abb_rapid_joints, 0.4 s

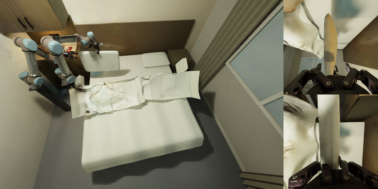R joints -135 -101 -101 -64 86 50, 287 -709 539, -1 -11 -99, 100 -8 0, 43. L joints -119 -123 -122 30 30 32, 311 -387 525, -7 -96 -28, 100 -8 0, 88. Camera -1200 -976 1695, 49 -15 -86, -22 -97 4
T_ROB_R: MoveAbsJ [-134.9,-100.5,-101.3,-64.5,85.6,50.1], vmax, fine, tool0;
T_ROB_R: g_MoveTo 42.8;
T_ROB_L: MoveAbsJ [-119.2,-123.3,-122.4,30.4,29.7,32.2], vmax, fine, tool0;
T_ROB_L: g_MoveTo 87.6;

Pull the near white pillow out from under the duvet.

T_ROB_R: g_MoveTo 4.0;
T_ROB_L: MoveAbsJ [-125.5,-129.1,-115.1,34.5,35.0,25.8], vmax, fine, tool0;
